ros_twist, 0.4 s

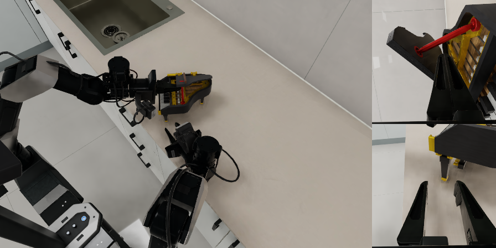R 380 -88 52, 32 94 -15, 95 -32 -1, 29. L 470 -35 129, 71 -69 -15, -10 10 -99, 0. Camera 96 -385 750, 40 33 -85, 63 -77 -1

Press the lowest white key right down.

right_twist: {linear: {x: 0.001, y: 0.000, z: 0.001}, angular: {x: 0.00, y: 0.00, z: 0.00}}
right_gripper: {position: 0.030}
left_twist: {linear: {x: -0.006, y: 0.010, z: 0.005}, angular: {x: 0.00, y: -0.01, z: 0.00}}
left_gripper: {position: 0.000}
